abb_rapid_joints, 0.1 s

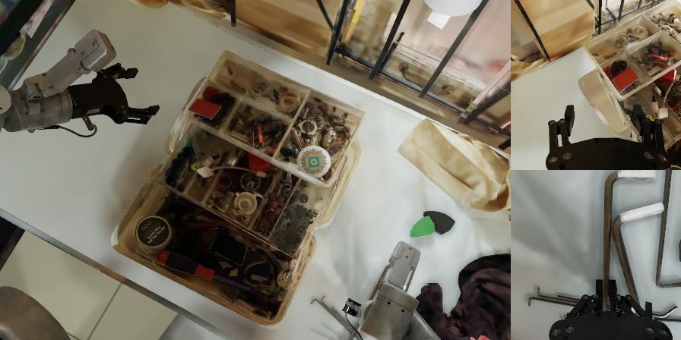R joints 42 26 -89 -83 120 28 -62, 321 -84 10, 7 0 -100, 11 -99 0, 7. L joints 29 33 -44 -111 -11 37 -60, 363 437 277, 74 -30 -60, -38 -92 -1, 69. Camera 157 48 1135, 24 17 -96, 60 -80 0
T_ROB_R: MoveAbsJ [42.1,25.5,-88.9,-82.7,120.0,27.6,-62.4], vmax, fine, tool0;
T_ROB_R: g_MoveTo 6.8;
T_ROB_L: MoveAbsJ [28.9,32.9,-43.7,-110.5,-10.6,37.3,-59.8], vmax, fine, tool0;
T_ROB_L: g_MoveTo 69.4;

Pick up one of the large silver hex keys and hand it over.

T_ROB_R: MoveAbsJ [42.0,25.6,-88.8,-82.8,119.9,27.5,-62.2], vmax, fine, tool0;
T_ROB_R: g_MoveTo 0.0;
T_ROB_L: g_MoveTo 65.5;
